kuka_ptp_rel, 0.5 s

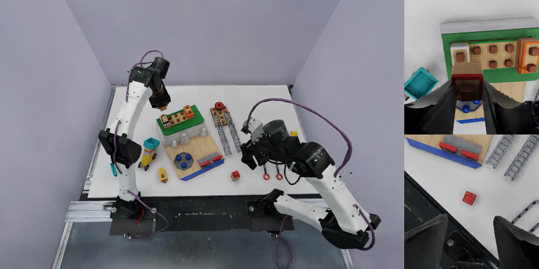R joints 40 53 77 -71 -4 -3, 143 -170 281, 50 49 -71, 70 -72 0, 52. L joints -18 116 132 -82 -15 -41, 408 181 243, 45 11 -89, 40 -91 9, 31. Camera -173 14 950, 51 -2 -86, -1 -100 1

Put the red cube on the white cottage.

L: PTP_REL {A1 0.22, A2 -0.07, A3 -0.21, A4 0.08, A5 0.36, A6 -0.03}
L: GRIP(17.6)
